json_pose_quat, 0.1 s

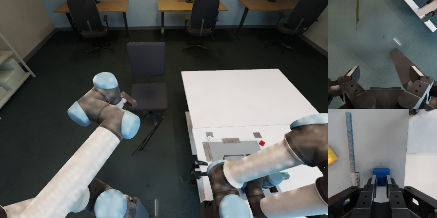R 154 -474 45, 0 0 -100, -100 -8 0, 15. L 321 250 444, -1 -1 -100, -66 -75 2, 85. Camera -82 32 1067, 64 2 -76, 4 -100 0
{"right": {"position": [0.154, -0.474, 0.045], "rotation": [0.002, -0.734, 0.679, 0.000], "gripper": 0.015}, "left": {"position": [0.321, 0.250, 0.444], "rotation": [0.008, 0.936, -0.353, -0.001], "gripper": 0.085}}

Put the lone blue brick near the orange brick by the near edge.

{"right": {"rotation": [0.002, -0.737, 0.676, 0.000], "gripper": 0.030}}
